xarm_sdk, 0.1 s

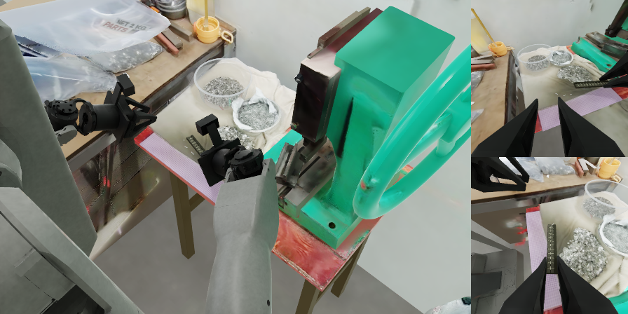R 470 8 73, 16 76 -63, 98 -19 2, 18. L 442 172 112, 87 -22 -45, -26 -96 -3, 33. Camera -7 -512 1004, 45 41 -80, 69 -73 1
right.set_servo_cartesian([470.1, 8.4, 72.8, 178.6, -50.6, 80.0])
right.set_gripper_position(167)
left.set_servo_cartesian([441.6, 172.3, 112.0, -176.8, -63.5, -18.0])
left.set_gripper_position(315)

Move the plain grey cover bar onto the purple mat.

right.set_servo_cartesian([456.5, -15.6, 81.2, 179.6, -50.4, 72.8])
right.set_gripper_position(0)
left.set_servo_cartesian([446.7, 144.3, 106.9, -175.5, -61.1, -26.0])
